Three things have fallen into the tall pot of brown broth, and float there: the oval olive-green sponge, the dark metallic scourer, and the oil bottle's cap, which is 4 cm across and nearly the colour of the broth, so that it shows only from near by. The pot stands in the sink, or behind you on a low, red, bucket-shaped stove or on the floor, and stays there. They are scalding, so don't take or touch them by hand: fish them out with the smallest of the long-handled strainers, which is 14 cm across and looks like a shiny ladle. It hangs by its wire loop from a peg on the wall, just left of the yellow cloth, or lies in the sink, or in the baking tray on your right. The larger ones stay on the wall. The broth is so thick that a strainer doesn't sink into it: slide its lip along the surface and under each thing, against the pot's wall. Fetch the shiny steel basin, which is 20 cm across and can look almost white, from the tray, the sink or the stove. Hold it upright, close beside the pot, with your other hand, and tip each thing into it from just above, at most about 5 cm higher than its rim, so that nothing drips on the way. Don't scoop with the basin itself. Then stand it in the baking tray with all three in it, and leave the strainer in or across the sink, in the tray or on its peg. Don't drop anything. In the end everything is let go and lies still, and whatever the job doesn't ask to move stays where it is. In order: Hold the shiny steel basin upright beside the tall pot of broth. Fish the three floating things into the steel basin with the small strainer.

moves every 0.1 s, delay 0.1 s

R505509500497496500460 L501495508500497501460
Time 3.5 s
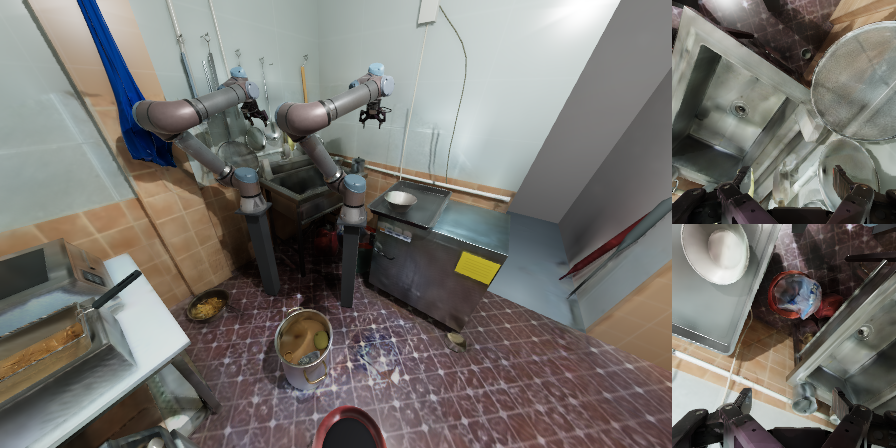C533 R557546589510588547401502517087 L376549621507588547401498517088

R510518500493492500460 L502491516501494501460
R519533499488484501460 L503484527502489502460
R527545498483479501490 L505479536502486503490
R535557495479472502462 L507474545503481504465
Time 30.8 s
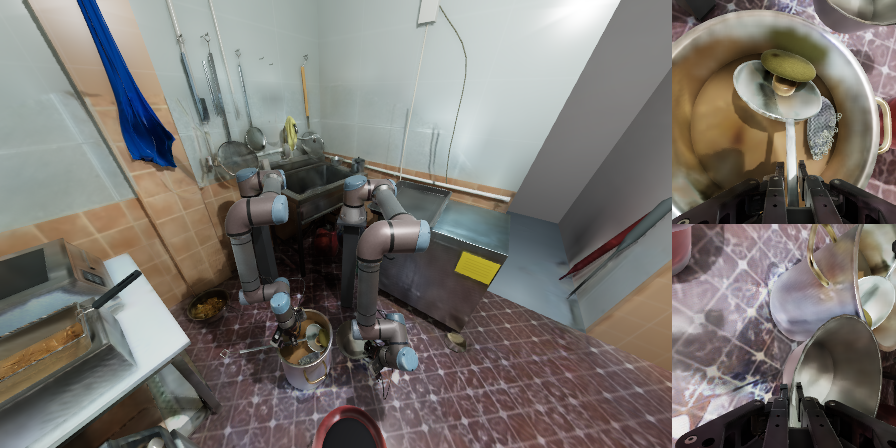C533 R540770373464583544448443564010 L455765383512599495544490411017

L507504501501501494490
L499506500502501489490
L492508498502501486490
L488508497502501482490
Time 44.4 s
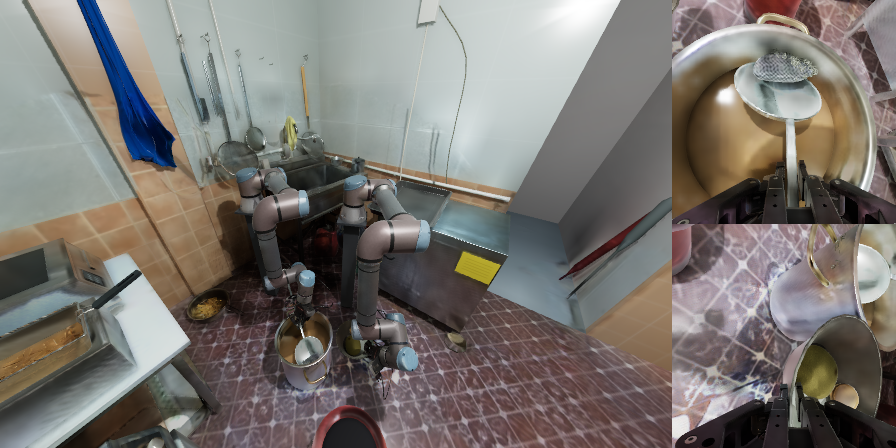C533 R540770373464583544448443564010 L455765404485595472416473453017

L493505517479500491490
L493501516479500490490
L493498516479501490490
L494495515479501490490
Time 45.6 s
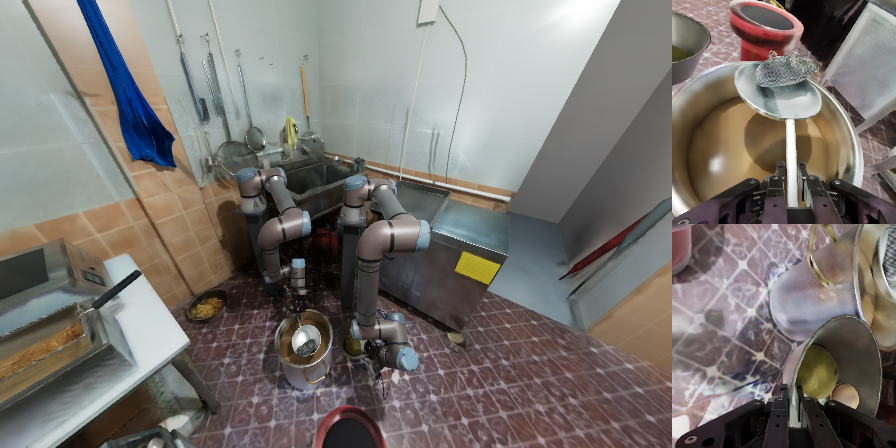C533 R540770373464583544448443564010 L451763413502575434410472465017

hold
hold
hold
hold
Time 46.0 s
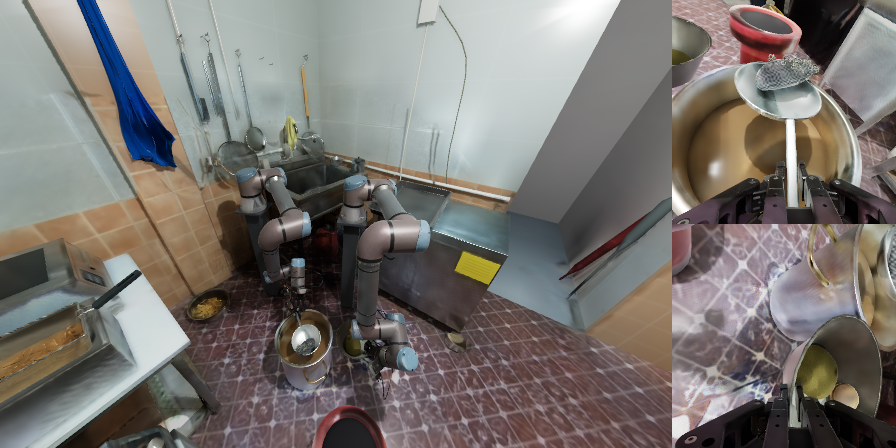C533 R540770373464583544448443564010 L451763413503574433410472466017

hold
hold
L499497499500496500490
L497493497500492500490
L495486495500485500490
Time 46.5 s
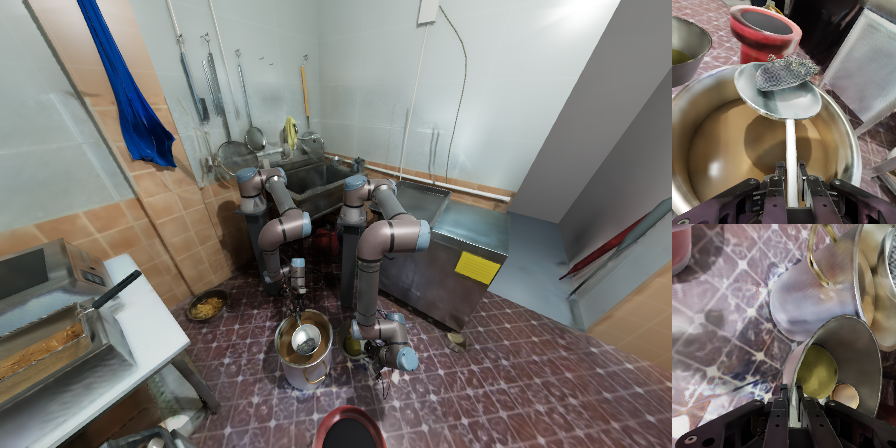C533 R540770373464583544448443564010 L451763413504574433411472464017

L492480492499479500490
L492475488498473500490
L491472484498468500490
L492474480497464500490
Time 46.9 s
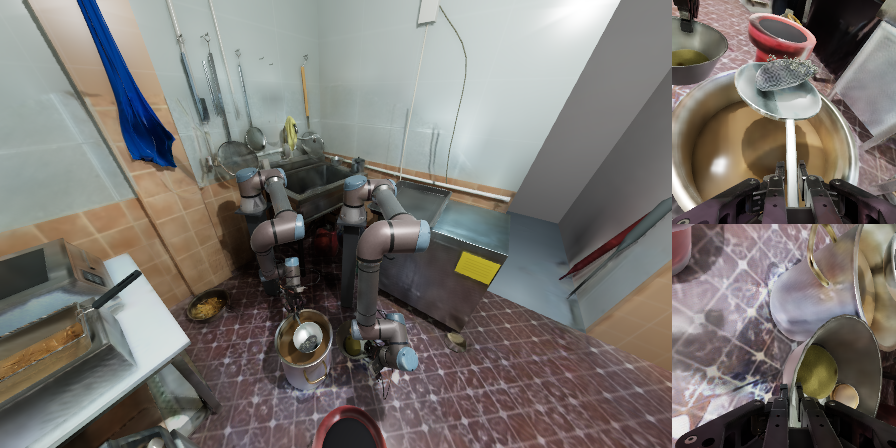C533 R540770373464583544448443564010 L449759411516574435419472449017

L494476478497462500490
L499479474497461499490
L504481471497460499490
L516485465497460499490
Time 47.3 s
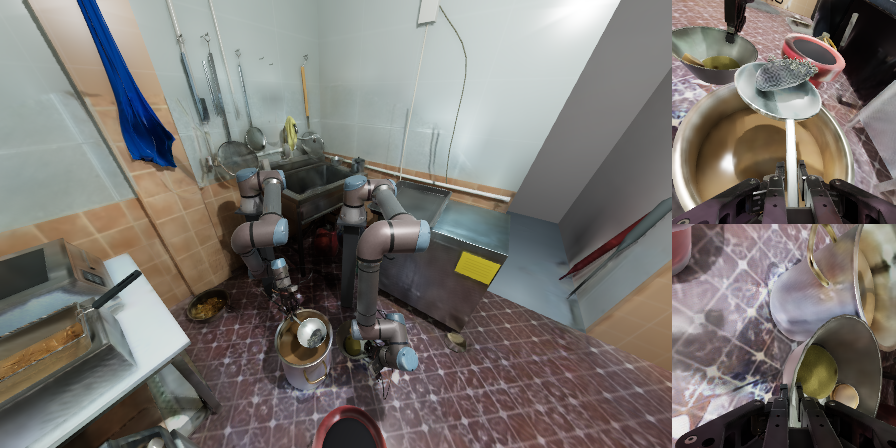C533 R540770373464583544448443564010 L448754406536573442439471426017

L526488459497460499490
L539491452497460499490
L548494447497460499490
L558497444497461500490
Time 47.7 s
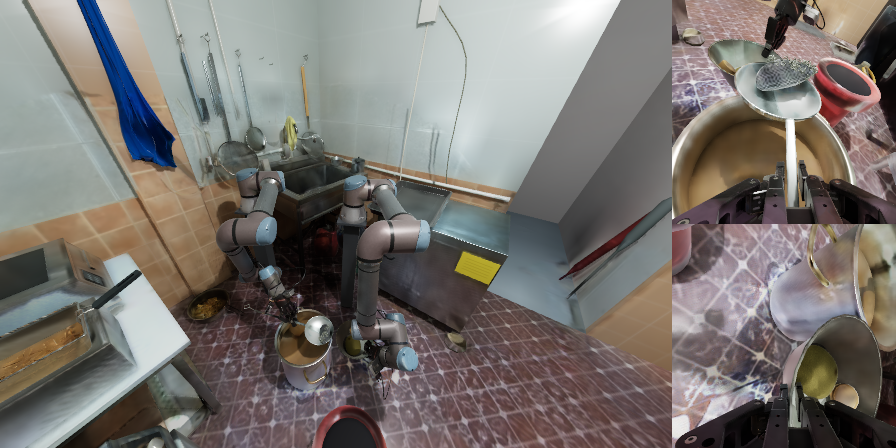C533 R540770373464583544448443564010 L455752396553572456467469411017

L564499441497461500490
L570500440496463501490
L573500439495464501490
L561490446489470507490
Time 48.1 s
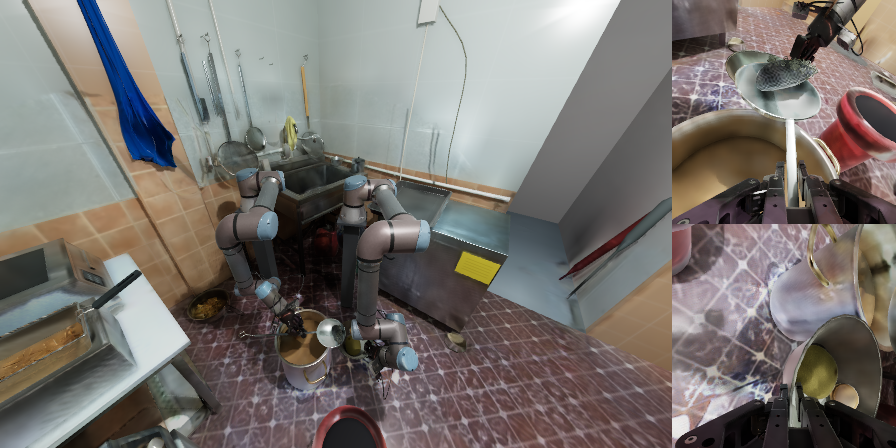C533 R540770373464583544448443564010 L471753383564572473497467406017

L548481453484476512490
L531470465477485517490
L517463475473491521490
L509459485470495522490
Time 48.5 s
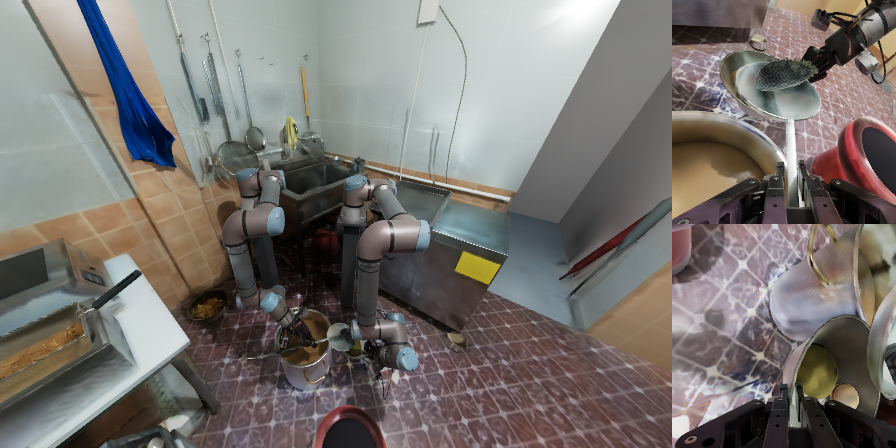C533 R540770373464583544448443564010 L481749372561575474519455413017

L505457493469498523490
L505457500468499523490
L507457506468500523490
L510458512467500523490
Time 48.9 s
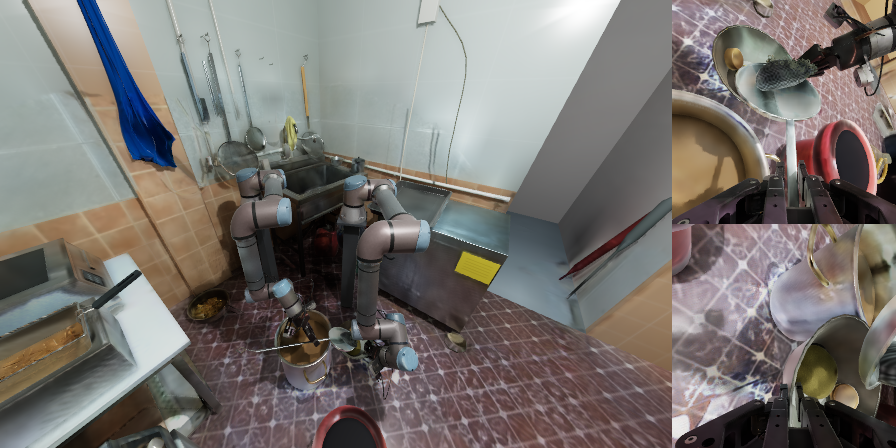C533 R540770373464583544448443564010 L483740371547576456531439427017

L513459516467500523490
L517461521467500523490
L519462525467500523490
L522465530467500523490
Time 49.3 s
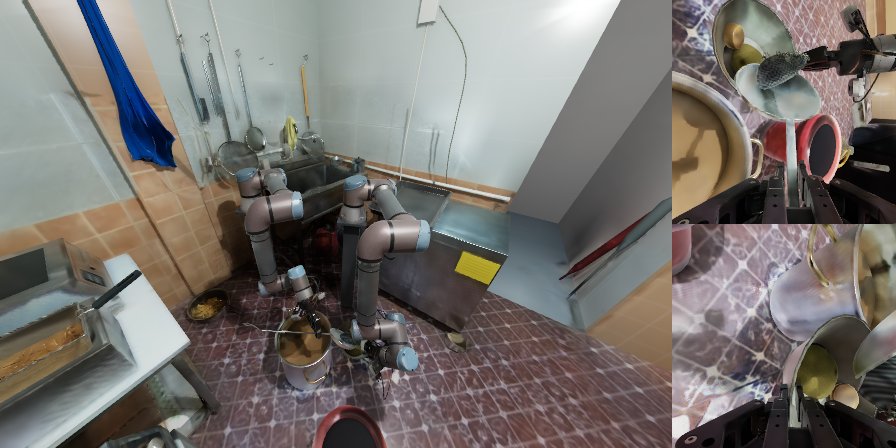C533 R540770373464583544448443564010 L486731375533569436544429446017

L524469534468501523490
L525474539468501523490
L528476540468501523490
L529481542468501523490
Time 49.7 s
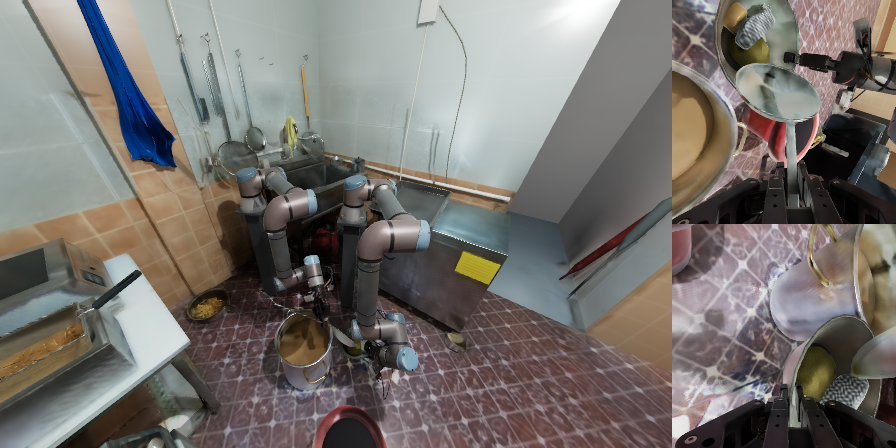C533 R540770373464583544448443564010 L492724383520554418559427466017

L530484544468500523490
L526487539471500521490
L522489533473500519490
L511489519479501515490
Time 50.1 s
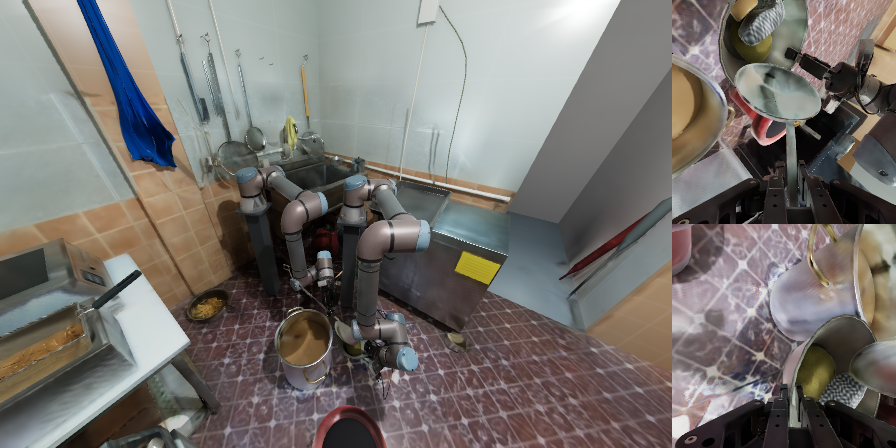C533 R540770373464583544448443564010 L499720393512534407572433485017

L501489505484501512490
L497492499490501508490
L496494497494500505490
L497497498497500503490
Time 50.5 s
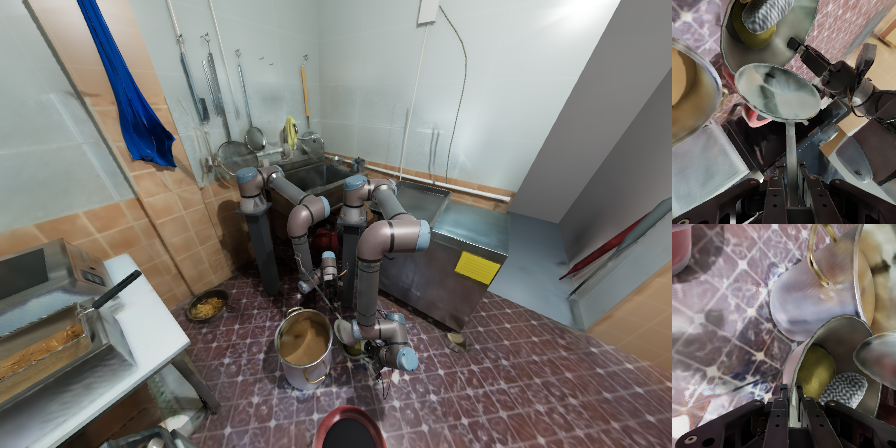C533 R540770373464583544448443564010 L500718394509523403578438492017

L498499498
L499500499
hold
hold
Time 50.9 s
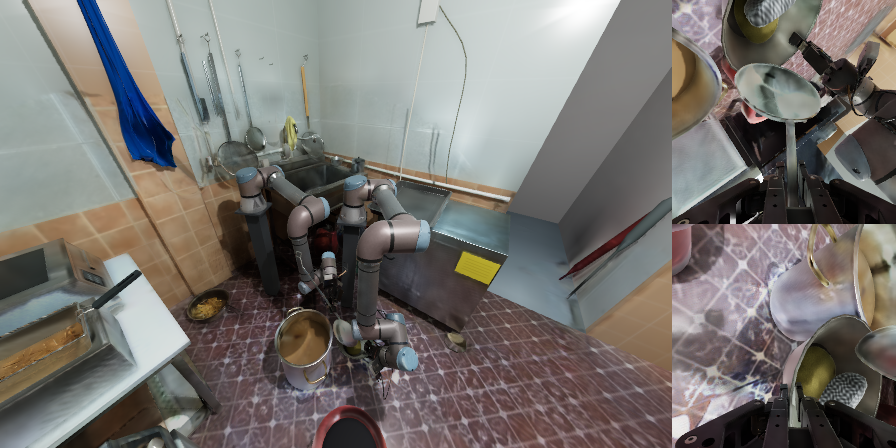C533 R540770373464583544448443564010 L500717394509522403579439493017

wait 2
L501486499501499501490
L502471499502498502490
L506448500506494508490
L510429500509491514490
L510417507515485522490
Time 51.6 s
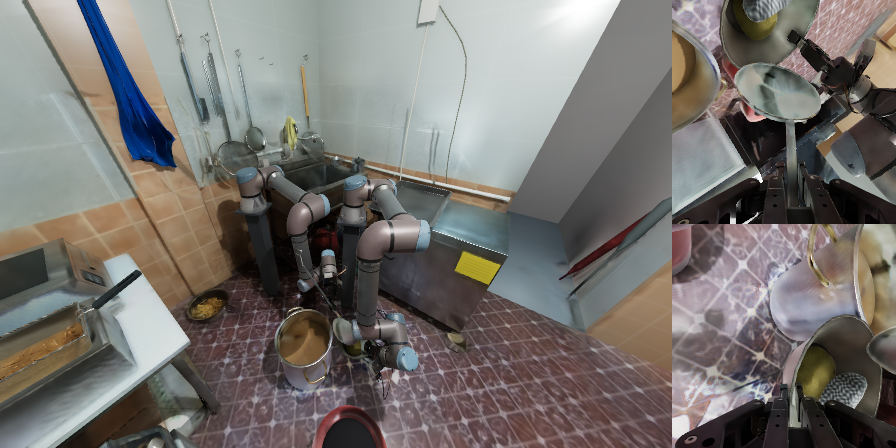C533 R540770373464583544448443564010 L500710394510525404582443494017

L508411514519481528490
R506491502500498501490 L500407528523477531490
R513481505 L492406541525474533490
R523465510500495500490 L481407557526472532490
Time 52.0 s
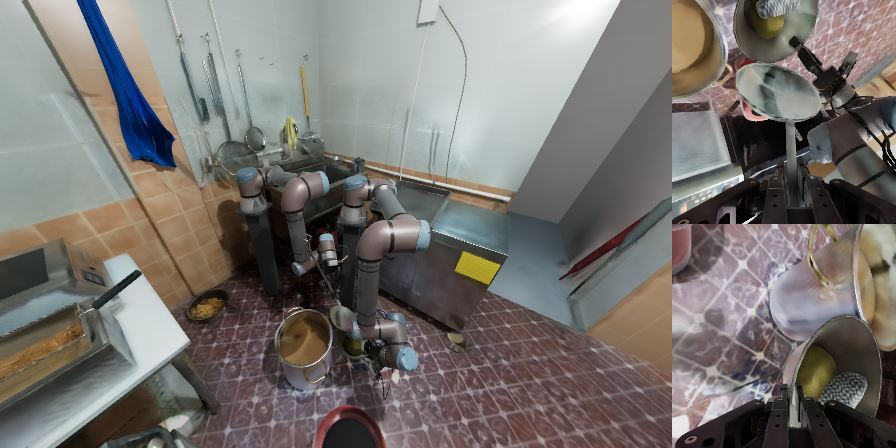C533 R540769374464582544447443563010 L502689397517544412593464500017

R532452513500494500490 L472408570527470531490
R539439520500492500490 L465411581526470528490
R545430526500491500490 L460414588525470525490
R548425533499490500490 L456419594523469522490
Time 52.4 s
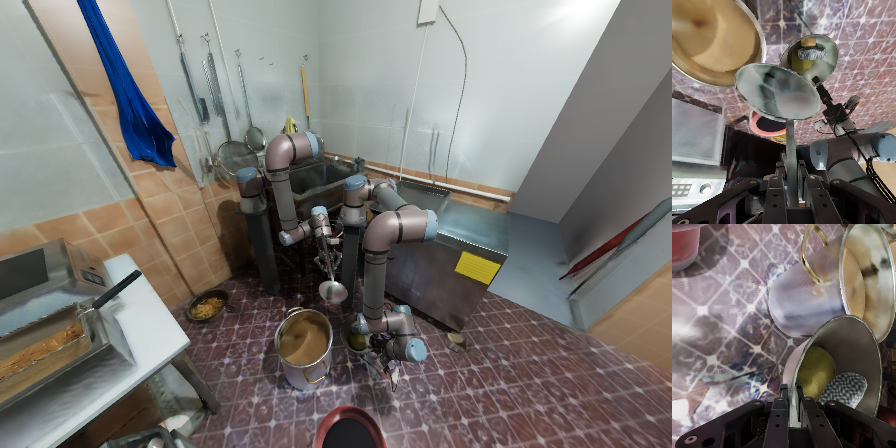C533 R548757378462582542444443560010 L496667413522567429597487518017

R549422538499489500490 L454423598521469519490
R549421543499489500490 L453427601519468517490
R548421547500488500490 L453430603518467515490
R546422550500488500490 L454433606517465514490
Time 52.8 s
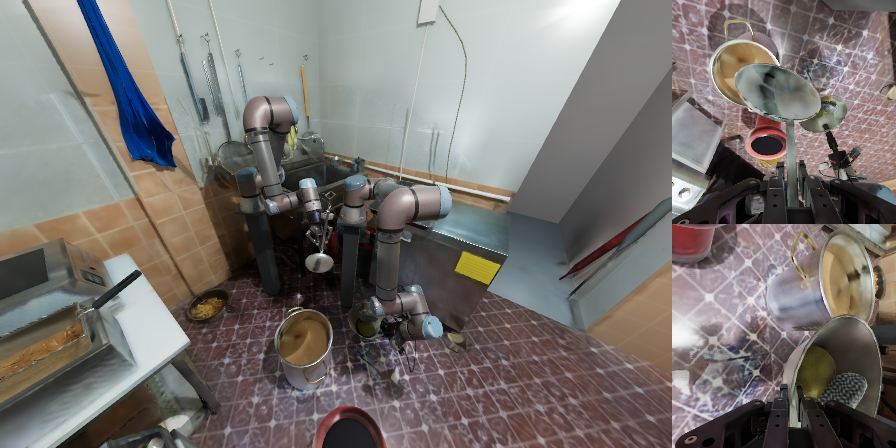C533 R560739387458582538439443555010 L486648436526582448591497542017

R544422553500487500490 L455436607516463513490
R542423555500487500490 L458440610514460512490
R540423557500487500490 L459444613513457512490
R538422558500486500490 L463450616512454511490
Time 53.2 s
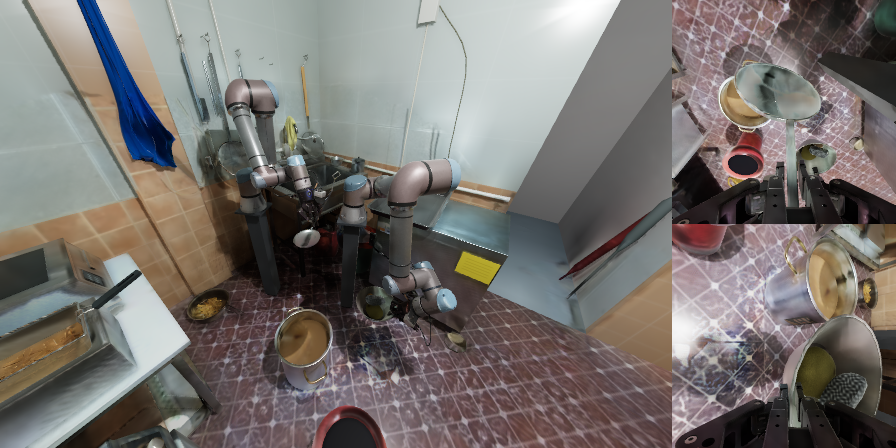C533 R570720399454582533433443548010 L476632461529590469573500568017

R536422558500486500490 L467456617512452511490
R534421558500485500490 L471462621513451512490
R533420558500484500490 L474467625513451512490
R531418557500484500490 L476470628514452513490
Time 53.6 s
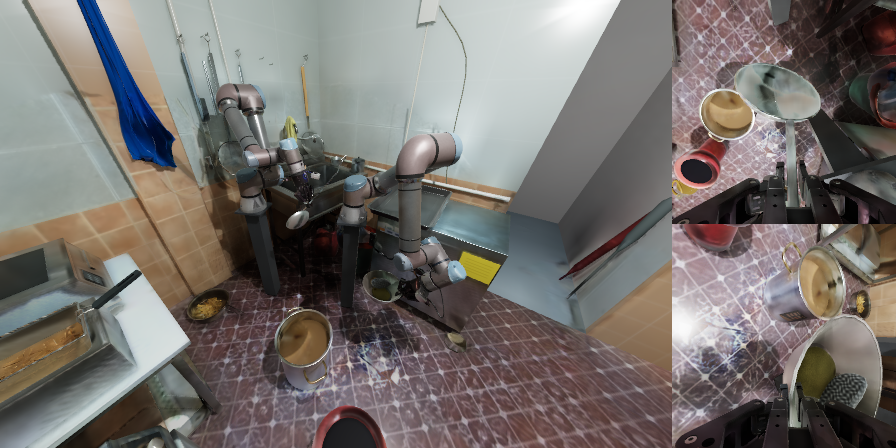C533 R579701413450582528428443540010 L468622489528595490541497591017

R530417556500483499490 L477471630514453514490
R528416554500482499490 L476470631514454516490
R527415553500482500490 L474469631514456517490
R526415553500481500490 L471466630513458519490
